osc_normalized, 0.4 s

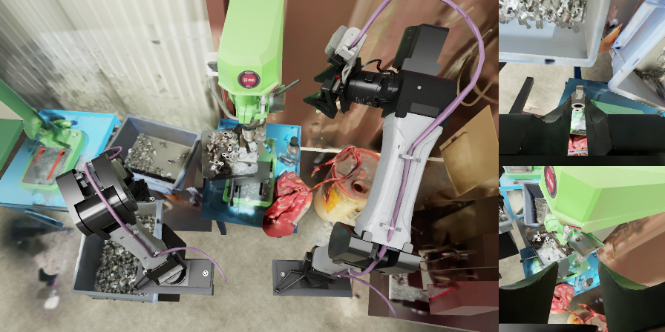R 330 -147 422, 54 79 -30, 84 -46 30, 52. L 248 357 -40, 3 17 -98, 97 23 7, 15. Camera -82 -18 831, 48 1 -88, 2 -100 0

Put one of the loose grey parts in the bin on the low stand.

[0.000, 0.000, 0.000, 0.000, 0.000, 0.000, -0.20, -0.193, 0.179, -0.239, 0.066, 0.042, -0.055, 0.82]
